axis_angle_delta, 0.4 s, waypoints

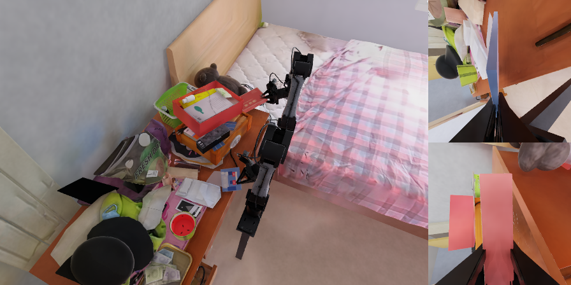R 187 -401 66, 83 51 -23, -19 -14 -97, 24. L 106 136 51, 58 61 -54, -33 -43 -84, 4. Camera -33 707 1128, 25 -54 -80, -91 -42 0

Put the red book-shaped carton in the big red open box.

right position: -0.1 -0.5 1.0; rotation: 0.54 -0.02 -0.84 4.1; gripper: 1.7
left position: 3.2 -1.9 2.2; rotation: -0.33 0.60 -0.73 23.9; gripper: 0.0
